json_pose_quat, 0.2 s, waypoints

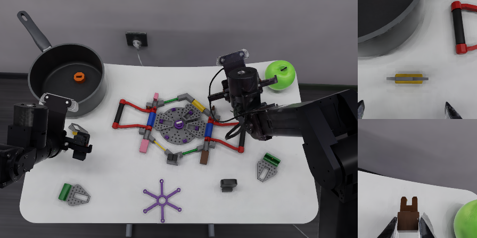R 502 -189 63, 82 -9 -57, 13 -93 34, 19. L 333 236 77, 55 -16 -82, -27 -96 0, 71. Camera 19 -13 841, 42 -2 -91, 0 -100 2
{"right": {"position": [0.502, -0.189, 0.063], "rotation": [0.124, 0.875, 0.138, 0.448], "gripper": 0.019}, "left": {"position": [0.333, 0.236, 0.077], "rotation": [0.042, 0.945, -0.129, 0.298], "gripper": 0.071}}

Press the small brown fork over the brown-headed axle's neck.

{"right": {"position": [0.499, -0.183, 0.070], "rotation": [0.160, 0.865, 0.222, 0.421], "gripper": 0.000}, "left": {"gripper": 0.072}}
